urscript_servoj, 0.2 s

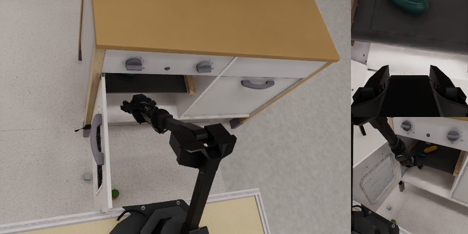R joints 7 32 26 -116 6 113, 399 33 340, 56 -2 -83, 12 -99 11, 56. Camera 40 242 1112, 35 -37 -86, -16 -93 34
servoj([0.1175, 0.5577, 0.4472, -2.0314, 0.0979, 1.9672])
rq_move(2)

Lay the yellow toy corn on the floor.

servoj([0.1672, 0.5461, 0.4381, -2.1634, 0.2623, 2.2051])
rq_move(0)
